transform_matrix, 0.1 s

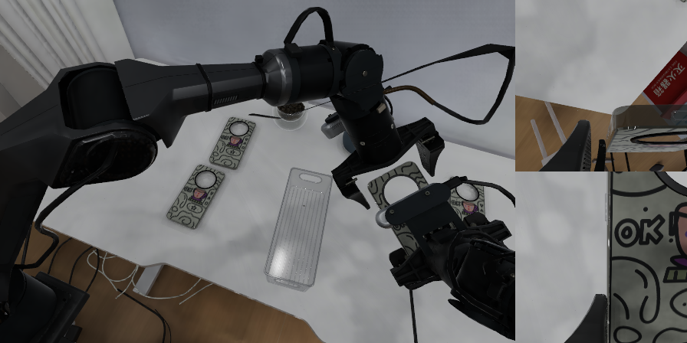R 274 -224 245, 54 -8 -84, 58 -69 44, 79. L 333 -149 283, -1 -55 -83, 58 -68 45, 97. Camera 19 -41 713, 51 19 -84, 34 -94 0
right matrix: 0.608 0.579 0.543 0.274 0.723 -0.686 -0.078 -0.224 0.328 0.440 -0.836 0.245; gripper: 0.079
left matrix: 0.814 0.581 -0.013 0.333 0.477 -0.682 -0.555 -0.149 -0.331 0.445 -0.832 0.283; gripper: 0.097

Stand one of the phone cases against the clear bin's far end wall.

right gripper: 0.068
left matrix: 0.819 0.573 -0.018 0.333 0.469 -0.688 -0.553 -0.151 -0.329 0.445 -0.833 0.279; gripper: 0.098
